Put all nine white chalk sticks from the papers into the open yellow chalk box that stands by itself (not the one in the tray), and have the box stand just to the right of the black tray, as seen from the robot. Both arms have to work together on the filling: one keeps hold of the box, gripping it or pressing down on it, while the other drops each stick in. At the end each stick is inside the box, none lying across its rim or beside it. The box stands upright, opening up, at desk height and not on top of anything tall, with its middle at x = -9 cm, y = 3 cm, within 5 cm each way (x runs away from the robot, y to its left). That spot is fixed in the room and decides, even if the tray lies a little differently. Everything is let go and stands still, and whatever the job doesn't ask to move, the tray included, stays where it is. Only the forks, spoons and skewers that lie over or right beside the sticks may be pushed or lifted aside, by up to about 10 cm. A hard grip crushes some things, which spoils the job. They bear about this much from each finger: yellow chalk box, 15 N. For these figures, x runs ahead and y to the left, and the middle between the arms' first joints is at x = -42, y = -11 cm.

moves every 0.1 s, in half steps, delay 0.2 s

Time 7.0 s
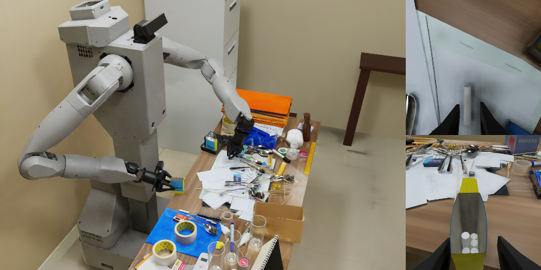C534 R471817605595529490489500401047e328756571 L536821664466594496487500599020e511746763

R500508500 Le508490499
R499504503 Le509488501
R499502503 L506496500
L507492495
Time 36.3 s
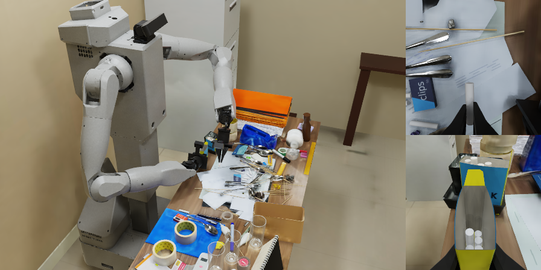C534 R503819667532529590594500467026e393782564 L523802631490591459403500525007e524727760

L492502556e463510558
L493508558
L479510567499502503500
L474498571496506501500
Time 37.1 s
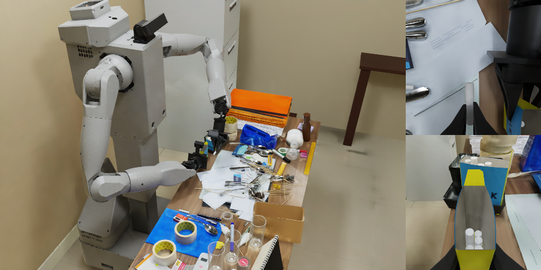C534 R503819667532529590594500467026e393782564 L518802653488589457405501530007e511723781

L472508571
L475506556500500500500
L475502532e465500532
L474502518e471510521
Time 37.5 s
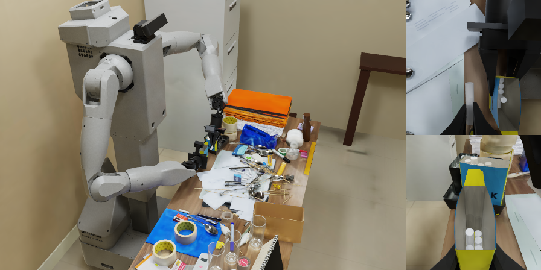C534 R503819667532529590594500467026e393782564 L513803666486589456405501532007e503721791

L467510516
L465510515
L473506514
L484502510
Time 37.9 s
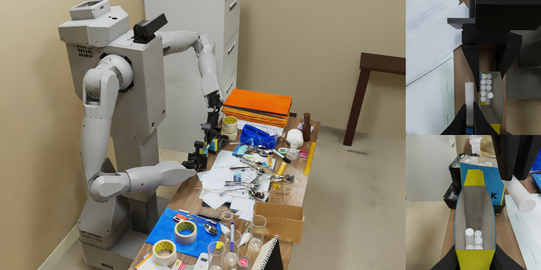C534 R503819667532529590594500467026e393782564 L507803668484588455406500533007e499721794

L487502507
L486502507
L486504507
L488502508
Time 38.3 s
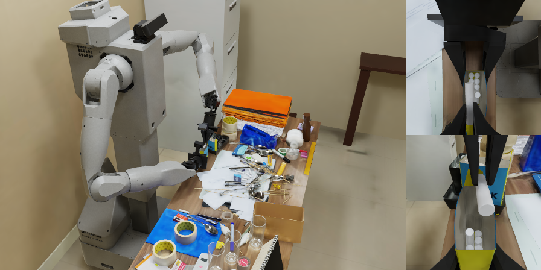C534 R503819667532529590594500467026e393782564 L505803669485588455406500533007e497721795

L494502506
L497502503
hold
hold
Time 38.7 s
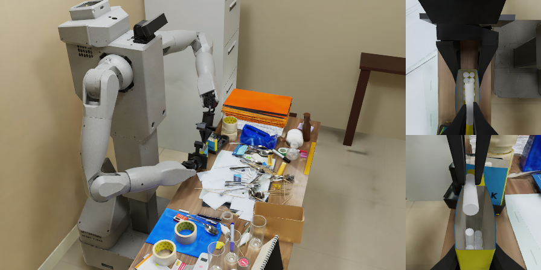C534 R503819667532529590594500467026e393782564 L503804670485588455406500533007e497721796

L498500501500500500526
L498500501500500500526
L500500500500500500517
hold
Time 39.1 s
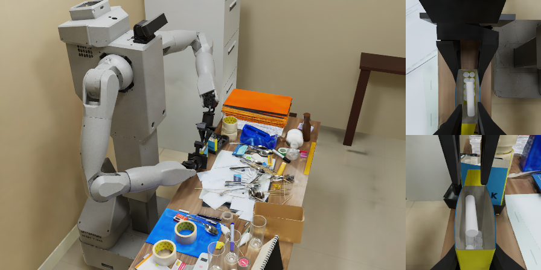C534 R503819667532529590594500467026e393782564 L503804670485588455406500533023e497721796

L501500502
hold
hold
L524492491503516497500
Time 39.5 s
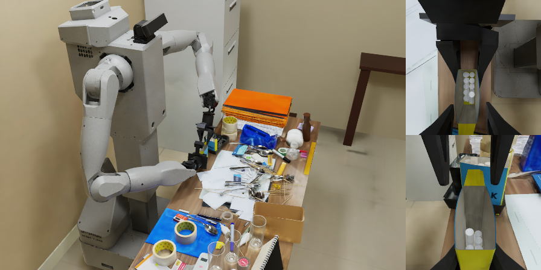C534 R503819667532529590594500467026e393782564 L503804670485588455406500533032e497720796

L549484482504532492500
L576480464502538487500
L579478448500540487500
L564494447503540490500e555528434
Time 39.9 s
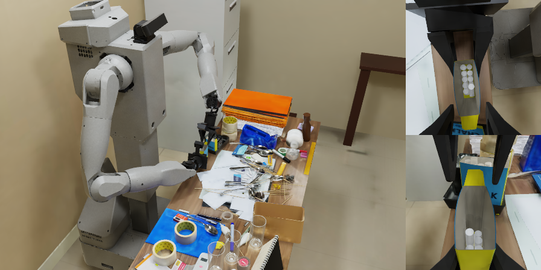C534 R503819667532529590594500467026e393782564 L506804671480590461411500546032e500721793

L558506443503538490500e551534429
L545518441504538492500
L537520444506540494500
L551508439503540490500
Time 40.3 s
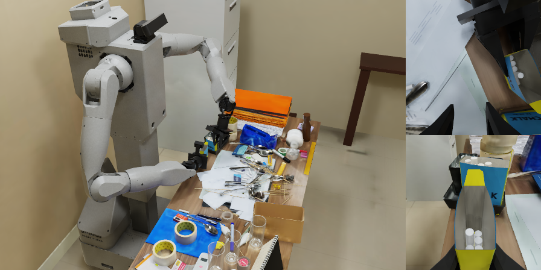C534 R503819667532529590594500467026e393782564 L520804661476593470429504571032e512724779

L558502437502540489500
L559504439502540489500e539524418
L555508440503540490500e532528416
L543518442504538494500
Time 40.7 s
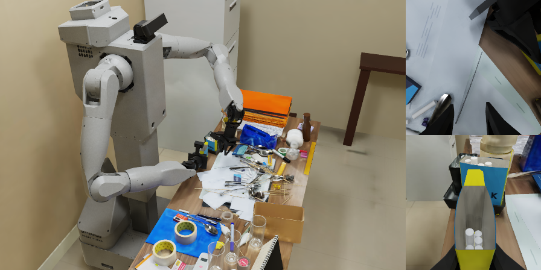C534 R503819667532529590594500467026e393782564 L531806651476595481453506588032e521728764

L540522445506538494500
L546514443506540492500
L554504438505540490500
L556502437503540490500e518518413
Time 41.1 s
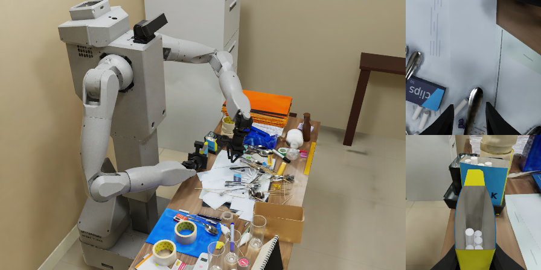C534 R503819667532529590594500467026e393782564 L538811643476596490475504597032e526731751

L549504442503536490500e510522420
L524510461502522495500
L512518474504518499500
L518512474504520499500
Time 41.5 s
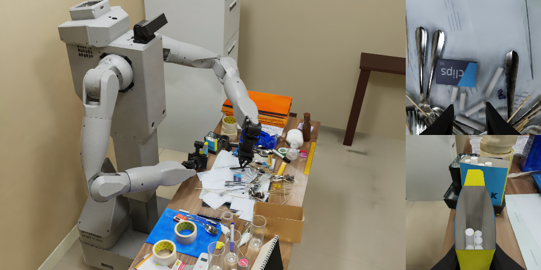C534 R503819667532529590594500467026e393782564 L549811632481598497500503600032e529733736

L530508477502516495500
L519508482501510496500e496516476
L509510490e491520486
L499518496
